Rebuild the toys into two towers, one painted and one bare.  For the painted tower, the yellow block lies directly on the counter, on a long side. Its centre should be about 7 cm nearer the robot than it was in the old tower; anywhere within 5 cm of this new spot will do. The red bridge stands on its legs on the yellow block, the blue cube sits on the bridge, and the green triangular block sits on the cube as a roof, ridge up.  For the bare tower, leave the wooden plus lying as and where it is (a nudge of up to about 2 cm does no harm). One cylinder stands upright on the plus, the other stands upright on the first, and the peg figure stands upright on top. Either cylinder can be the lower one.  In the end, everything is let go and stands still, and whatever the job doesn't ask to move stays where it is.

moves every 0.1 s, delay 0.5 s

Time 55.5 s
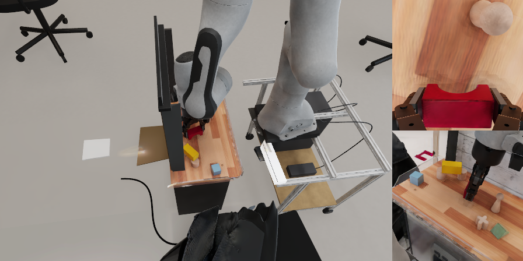C555 R501700388507599488591499542058e542537395

R497512501
R497511501
R497509501
R497506501500500500527
R498504501500500501527
R498502501500500501527
R499502501500500501524
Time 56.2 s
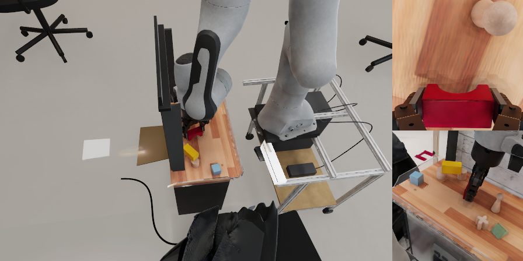C555 R501702388507599488591499542058e540538395

R500502501500501500509
hold
hold
hold
hold
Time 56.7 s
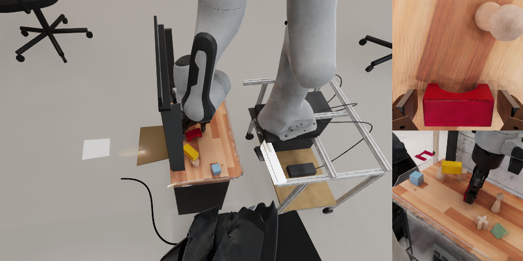C555 R500703388506599488590500543085e538539395

hold
hold
hold
R504486498
R508473498
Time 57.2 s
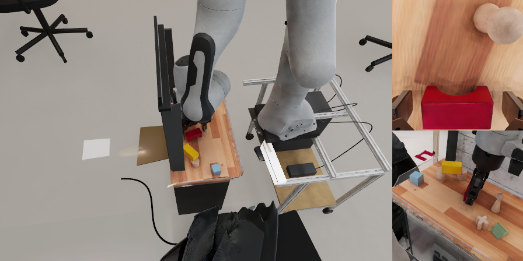C555 R500703388506599488591499542085e538539395

R512464495500506500500
R516456492500513500500
R518456490501520500500
R518460489501524500500
R516467487501526500500
R513473486501527500500
R510479484501527499500
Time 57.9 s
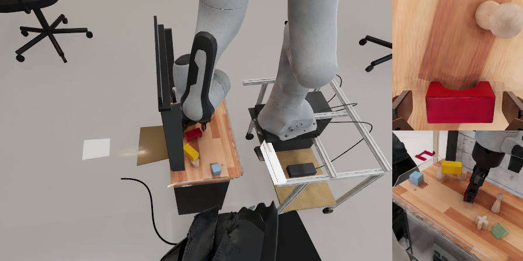C555 R500698386505599487594500535085e544536394

R508482482500528499500
R507484482501528499500
R506486482501528500500
R504487483501528500500
R503488483501527501500
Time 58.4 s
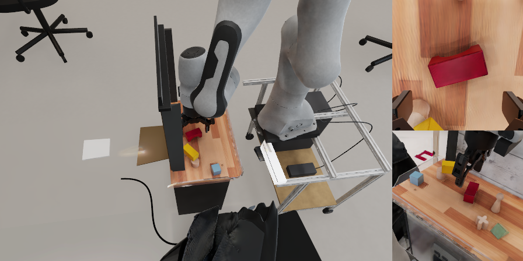C555 R501691380501599488600500503085e554532391

R501489484502527501500
R500489484502527501500
R502491490501519500500
R502492491501517500500
R501492493501517500500
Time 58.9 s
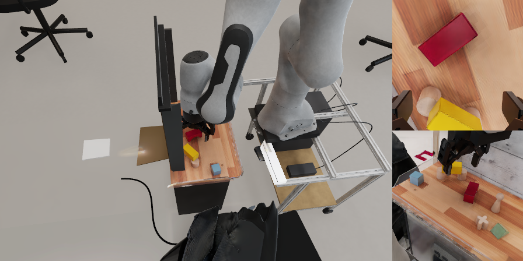C555 R501689373498599488596498471085e556531389

R500492492501517500500
R501493495501512500500
R500493496501511500500
R499493497501512500500
R498493495501513500500
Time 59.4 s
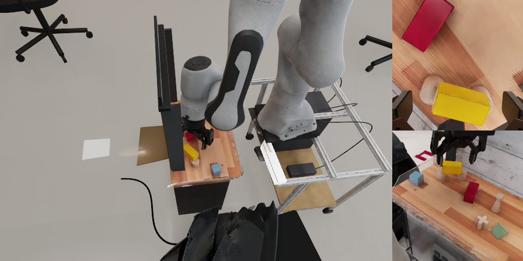C555 R499688368495599490584499446085e557531387

R498493494501513500500
R499494496501510500500
R501495498501506500500
R502495501501503500500
R502496502
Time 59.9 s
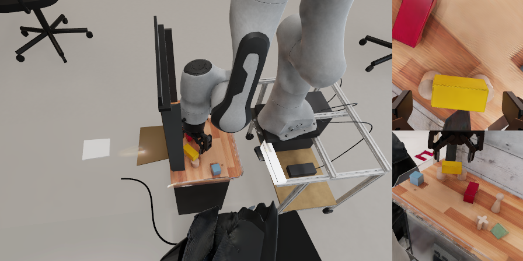C555 R498687365494599491575498434085e557531387

R502496503
R503496502
R503496502
R504496501
R504496501
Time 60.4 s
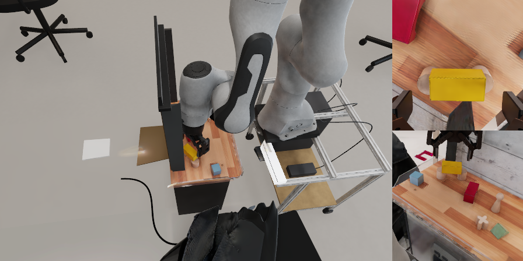C555 R498687363493599492570499428085e557531387

R504496501
R504496502
R504497502
R503498501
R502499501
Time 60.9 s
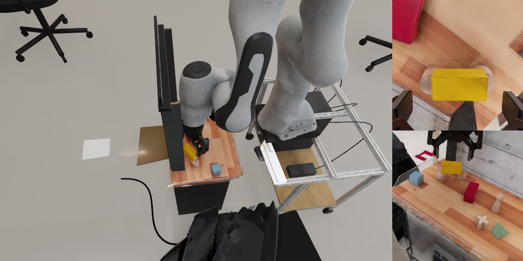C555 R497687363493599492569499428085e558531387

hold
hold
hold
hold
R497510499
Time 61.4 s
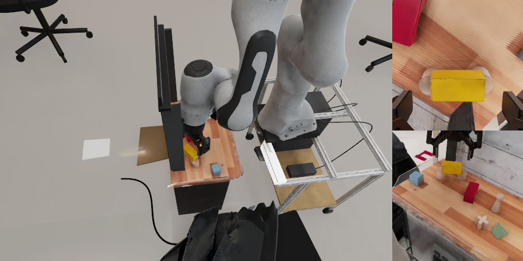C555 R498686364493599493569499428085e559531387

R496517498
R495521498
R494525497
R493527496
R492526495
R490525495
R489523495
R489522496
R492520497
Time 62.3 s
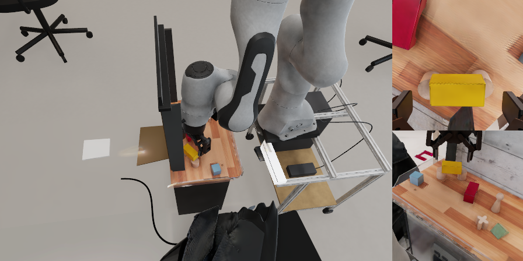C555 R499688364493600493569500428085e557531387

R495517498
R495515498
R494513498
R494512498
R493511498
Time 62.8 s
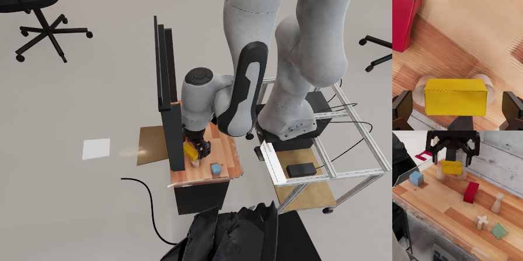C555 R499692363494600493569500428085e551533385

R493511498
R495512498
R497511499
R499508500
R500504500
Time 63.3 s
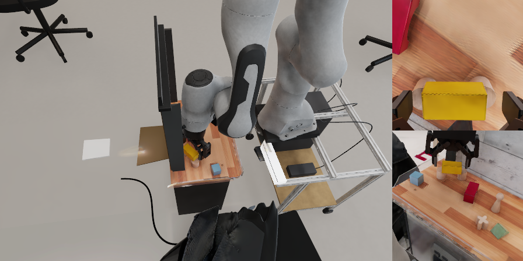C555 R499693363493600493569500428085e549535385

hold
R500497500
R500496500
R501496500
R501496500
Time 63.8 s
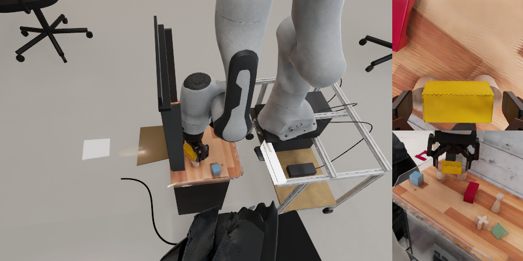C555 R498697363494600493569499428085e545536384

R501497500
R501497500
R501497500
R501497500
R501497500500501501460
R501497500500501501460
R501497500500501501460
R502498501500500500460
R503499501500500500460
R504500501500500500460
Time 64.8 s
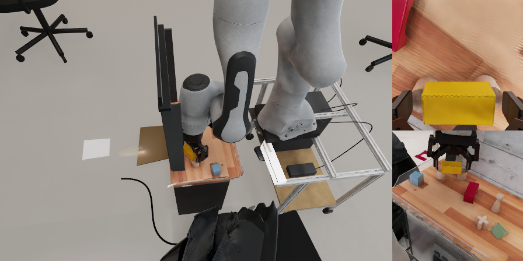C555 R497697363493599492569499427077e544537384

R503500501500500500460
hold
hold
R499499501
hold
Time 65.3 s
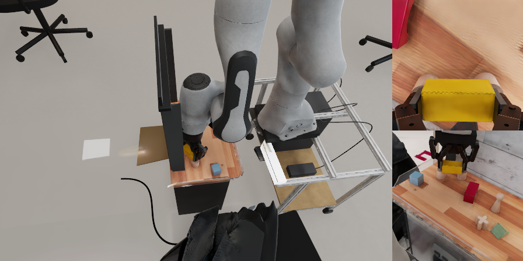C555 R498696363493599492569499428057e545537384

R503487503
R507475506
R513473509500509499490
R518475511500517499490
R521484512500523499490
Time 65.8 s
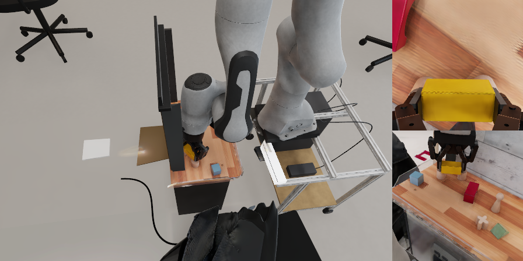C555 R498696363493599492569500427057e548535385

R523494512500525499490
R523503511500526498490
R520509510500527499490
R517513508500527500490
R516515506501527500490
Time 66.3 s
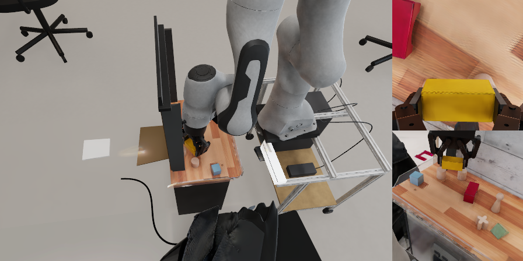C555 R501689366491599493559500419057e554532386

R516518504500527499490
R516522502500527499490
R511520499500519498490
R510522500501518498490
R508521500500517498490
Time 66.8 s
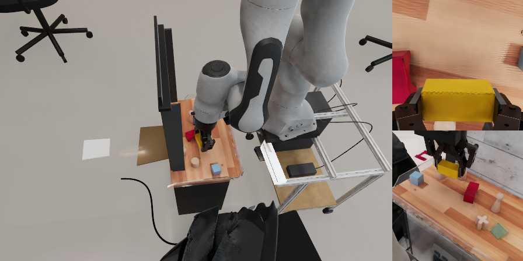C555 R509690371489599496524499403057e558531386

R508521498500517498490
R507518496500512498490
R507518497500511498490
R506517497500511498490
R507518497500512498490
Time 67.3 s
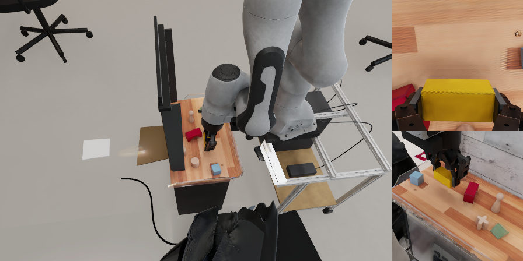C555 R513693373488599499499499400057e555532384

R508519497500513498490
R507518496500511498490
R505516496500508498490
R503514496500505498490
R501512495500503498490
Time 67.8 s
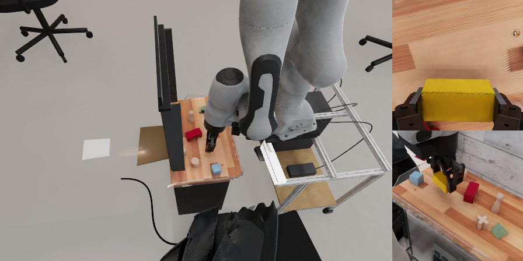C555 R516695373488599501484499401057e551534382

R500511495
R500511494e479511498
R499511494e479511498
R499511494
R499509497
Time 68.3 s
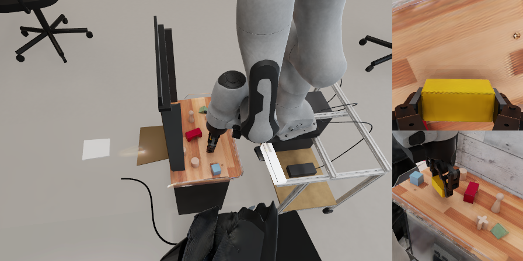C555 R517697374489599502477499403057e548536381

R499506502
R500502503
R500498503
R500496501
R500496500
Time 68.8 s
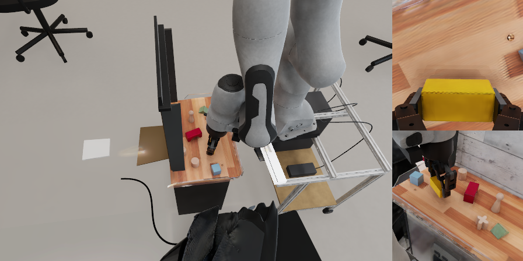C555 R517700371490599502475499403057e545538381

R500496499
R500496499
R500496500
R500496500
R499496501
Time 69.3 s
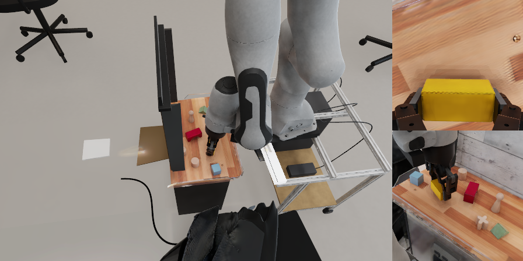C555 R517701372491600502476500403057e542539381

R499496501
R500496501
R501497501
R502498501
R504499501
R504500501
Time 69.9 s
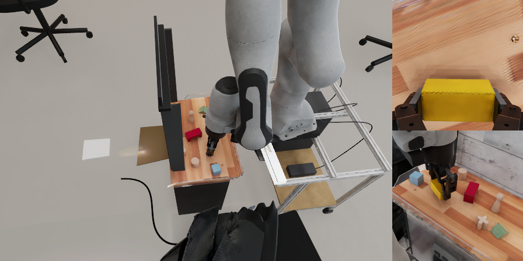C555 R517700372490600502476500403057e542539381

R504500501
R502500500
hold
hold
hold
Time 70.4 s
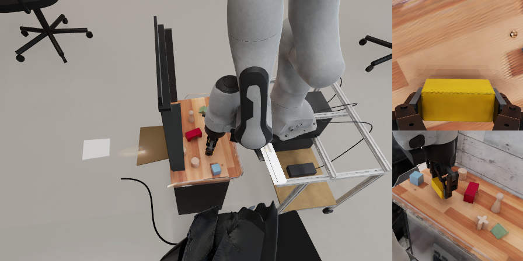C555 R517700372490599502476500403057e543538381

hold
R498505498
R497510498
R496513498
R495516498
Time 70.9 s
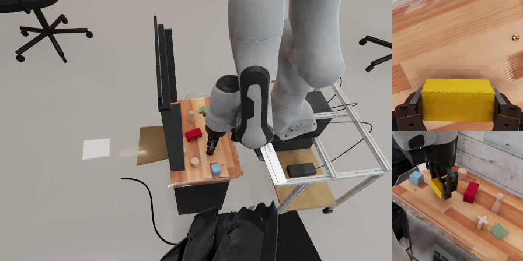C555 R517700372490599502476500403057e543538381

R495517498
R495517498
R495516498499500500528
R494515498499500500528
R494514498499500500528
R497514498499501499522
R503514499500501498509
R506511500
R507508500
R505503500
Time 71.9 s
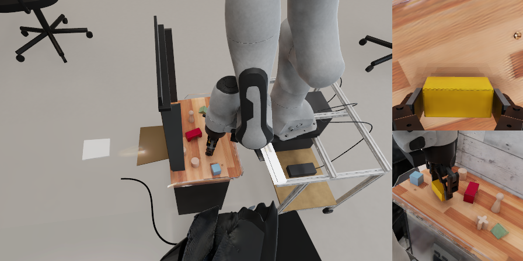C555 R515701372488599502477499403080e540540381

R502499501
R500497501
R500497501
R500497501
R501483500
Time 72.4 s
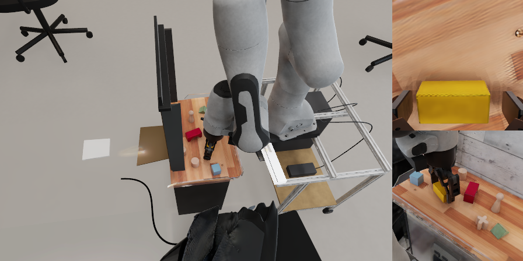C555 R516705372490600502476500403085e536543381

R502469500
R499460506500494500500
R496454512500487501500
R492459519499480501500
R492468524499476500500
R490480526499474499500
R488489525499473499500
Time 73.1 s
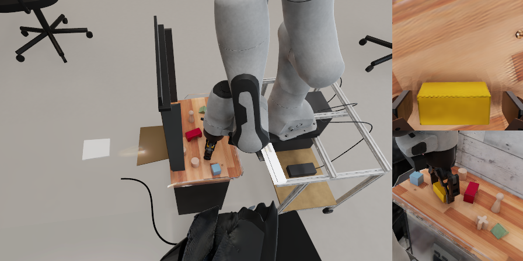C555 R515702372491600503477500403085e540541381

R492494520499480499500
R493497517499482499486
R494497513500482498486e502498510
R494498511500482498486e502499506
R495498506500486498500
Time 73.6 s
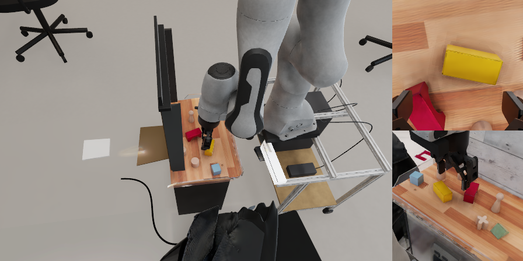C555 R508693379489599499507500400085e553533386

R494498504499489499489
R494499505499490499489
R494500507499490499490
R494501506499489498500
R493502505499489498500
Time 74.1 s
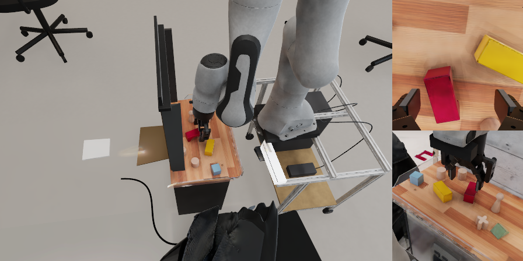C555 R505693384490599498526501403071e552532391

R494503503499490498500
R496503503499493498500
R499504502499495498500
R500504502499496497500
R501504501499497497500
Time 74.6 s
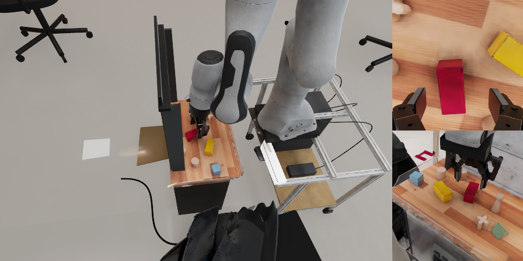C555 R503692386489599497537501407060e552532392

R501504500499497497500
R500503500
R500503499
R500502500
hold
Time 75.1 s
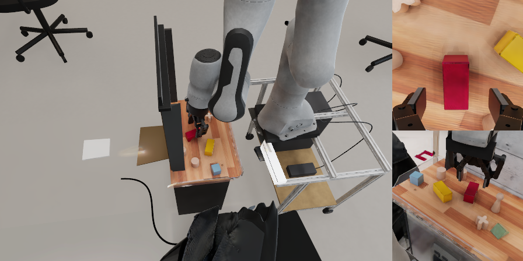C555 R502692387490599496541501409060e552532393

hold
hold
hold
hold
R499505499
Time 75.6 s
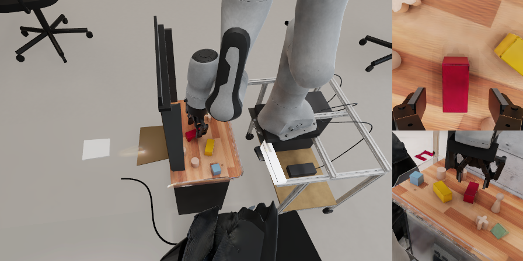C555 R502693387492600495542499409060e550533393

R498510498
R497514498
R495517499
R495518499
R495517500
R496513501
R496510502
R496509503
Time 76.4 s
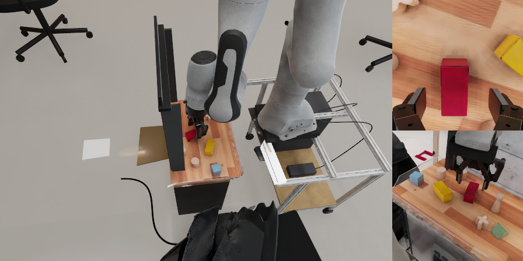C555 R502695386493600495542499409060e547534394

R496507503
R497506502
R498505502
R500504501
R499502501
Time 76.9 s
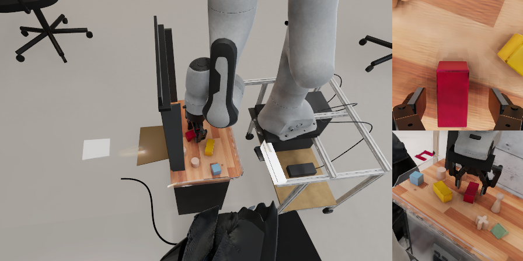C555 R501700386493600495542498409060e540538395

hold
hold
R498499501
R498499501
hold
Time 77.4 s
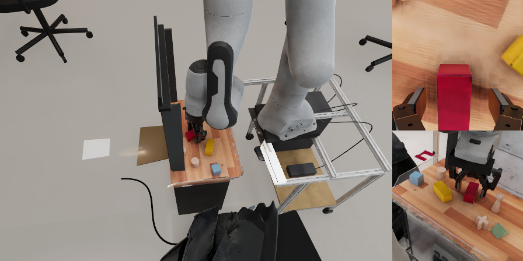C555 R502702386493600495542498409060e538540396

hold
R502500499
R502500499
hold
hold
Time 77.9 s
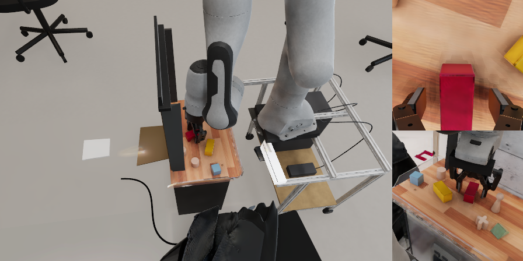C555 R501702387492600495542499409060e537540396

hold
hold
R501499501500501500460
R501499501500501500460
R501499500500501500460
